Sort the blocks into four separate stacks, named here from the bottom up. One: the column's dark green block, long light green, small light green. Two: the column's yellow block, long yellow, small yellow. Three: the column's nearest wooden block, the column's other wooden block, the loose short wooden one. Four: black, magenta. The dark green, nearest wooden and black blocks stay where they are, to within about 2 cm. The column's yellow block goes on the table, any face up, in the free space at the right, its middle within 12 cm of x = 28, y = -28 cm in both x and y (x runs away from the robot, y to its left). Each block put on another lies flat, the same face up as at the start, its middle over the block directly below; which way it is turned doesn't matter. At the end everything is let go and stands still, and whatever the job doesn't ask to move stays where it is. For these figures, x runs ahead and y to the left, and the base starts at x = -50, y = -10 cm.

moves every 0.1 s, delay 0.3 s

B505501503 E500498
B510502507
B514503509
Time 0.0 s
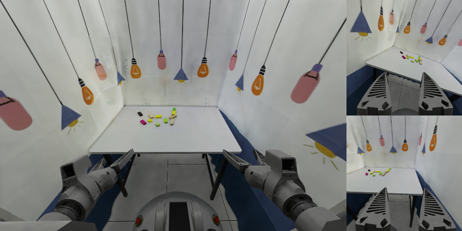C534 R570603337499536593600500501119e546562176 L442606335500537593595470512119e458562173 E500533

B519503510
B521504511
B522505511
B522505511
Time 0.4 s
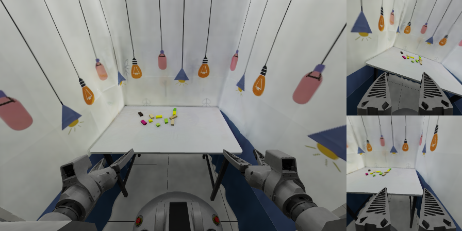C533 R571606333499536593600500501119e547565172 L443609331500537593595470512119e459565169 E500533

B522505511
B522505511
B522505511
B522505511
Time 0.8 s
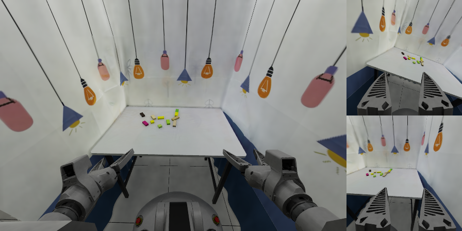C534 R568604336498536593600500502119e545564175 L440607334500537593595470512119e456564172 E500533

B522505511
B522505511
B523506511
B523506511
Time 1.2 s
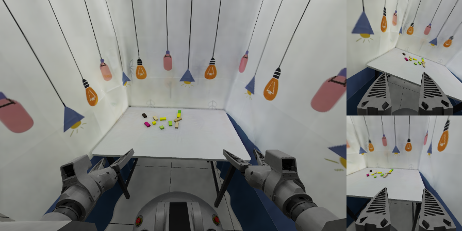C533 R569602338499536593600500501119e545561177 L441605336501537593595470511119e456561174 E500533

B523506511
B523505511
B522505511
B522505511
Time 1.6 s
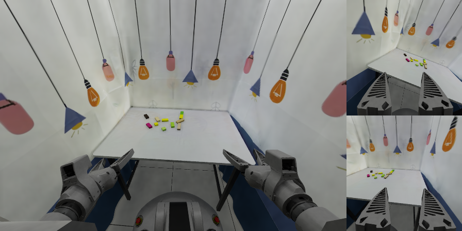C533 R570602337498536593600500502119e547562176 L442605335500537593595470512119e458562173 E500533

B522505511
B522505511
B522505511
B522505511
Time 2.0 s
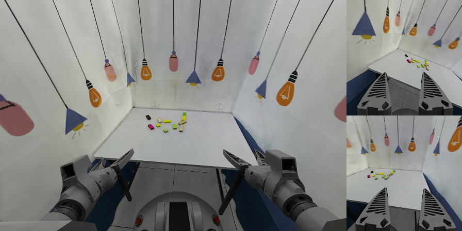C533 R568602337499536593600500501119e543561176 L440605336501537593595470511119e454561173 E500533

B522505511
B522505511
B523505511
B523505511
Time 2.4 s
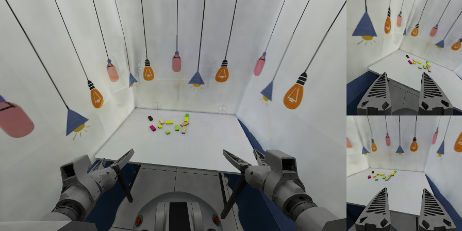C532 R568601338500536593600500500119e542561177 L440604338502537593595470510119e454561175 E500533

B523505511
B523505511
B522505511
B522505511
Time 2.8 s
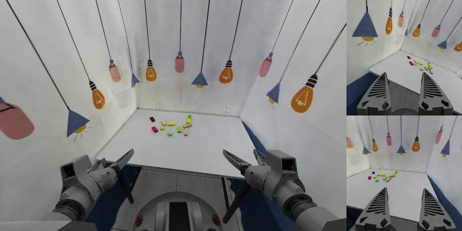C532 R571599337500536593600500500119e546559176 L443602336501537593595470511119e457559174 E500533

B522505511
B522505511
B523505511
B523505511
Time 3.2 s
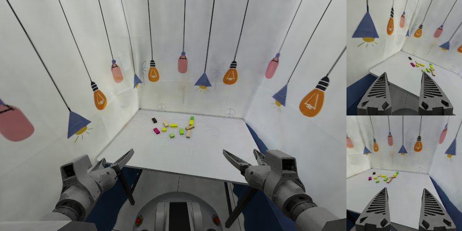C534 R570603337498536593600500502119e547563175 L442606334500537593595470512119e458563172 E500533

B523505511
B523505512
B522505511
B522505511
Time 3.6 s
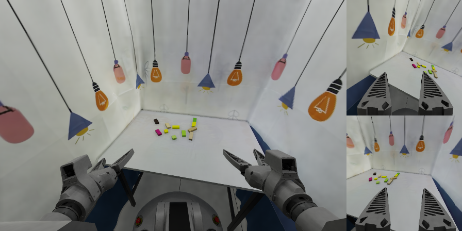C534 R569599338498536593600500502119e546559177 L441602336500537593595470512119e457559173 E500533

B522505511
B522505511
B523505511
B523505511
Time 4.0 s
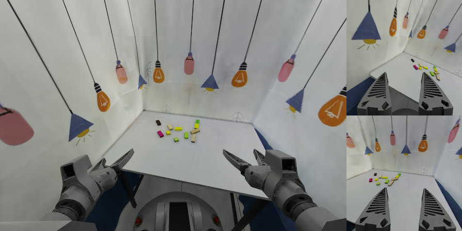C533 R564602340498536593600500502119e541562179 L436605337500537593594470513119e453562175 E500533

B523505511
B523505511
B523505511
B522505511
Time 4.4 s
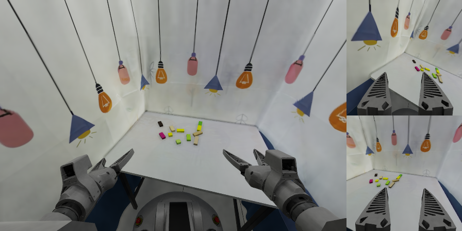C533 R571603341498536593600500502119e549563179 L443606338500537593594470513119e460563175 E500533

B522505511
B522505512
B522505511
B523505511
